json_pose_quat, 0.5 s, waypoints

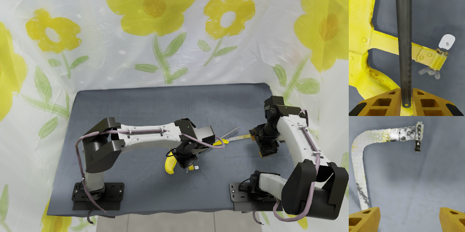R 164 -329 87, -1 1 -100, -96 -26 1, 57. L 114 -27 61, -2 2 -100, -85 -53 0, 9. Camera -146 -14 872, 50 2 -87, 0 -100 -2
{"right": {"position": [0.164, -0.329, 0.087], "rotation": [0.001, 0.795, -0.607, -0.006], "gripper": 0.057}, "left": {"position": [0.114, -0.027, 0.061], "rotation": [0.003, -0.874, 0.486, 0.011], "gripper": 0.009}}

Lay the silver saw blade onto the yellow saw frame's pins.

{"right": {"position": [0.163, -0.329, 0.083], "rotation": [0.000, 0.787, -0.617, -0.009], "gripper": 0.056}, "left": {"position": [0.108, -0.059, 0.057], "rotation": [-0.001, -0.804, 0.595, 0.009], "gripper": 0.000}}
